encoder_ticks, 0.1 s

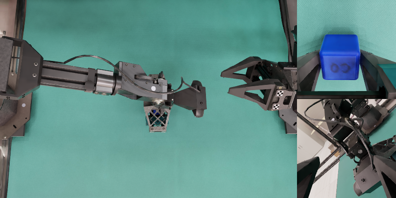R joints -3 -40 78 -2 -38 48, 1 -168 234, 1 100 1, 70 0 -71, 62. L joints -2 31 -5 0 64 -3, -16 -6 25, 0 1 -100, -100 -1 0, 40. Camera -155 5 778, 22 1 -98, -1 -100 -2
2017,1589,2934,2020,1612,2593,62,2025,2405,1993,2047,2774,2016,40

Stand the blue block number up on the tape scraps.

2017,1589,2934,2020,1612,2593,63,2028,2409,1990,2047,2766,2019,62
